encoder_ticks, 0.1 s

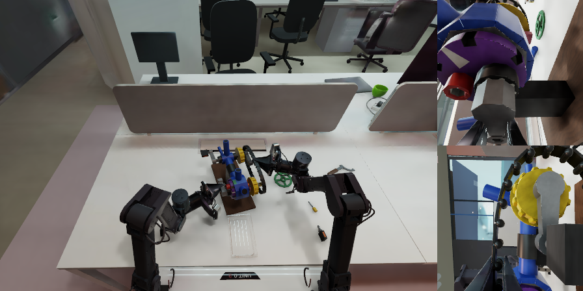R joints 8 117 61 61 -68 91, 440 -90 178, 26 97 3, 3 3 -100, 9. L joints -21 107 26 81 36 90, 346 54 125, 53 -85 -4, -5 2 -100, 17. Camera -120 72 890, 67 0 -74, -1 -100 0
2137,3375,2742,2739,1270,3082,9,1809,3268,2348,2968,2461,3077,17

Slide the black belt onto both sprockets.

2149,3375,2739,2738,1283,3084,0,1808,3276,2351,2983,2471,3080,0
